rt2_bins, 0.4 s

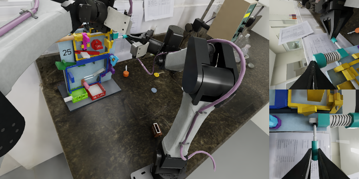R 477 -277 266, 74 67 -1, 1 1 100, 12. L 466 -198 362, 57 -75 -34, -21 27 -94, 0. Camera -34 6 597, 54 -41 -74, -41 -89 20

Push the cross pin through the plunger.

0 128 130 128 128 128 128 255 128 128 128 128 128 128 255
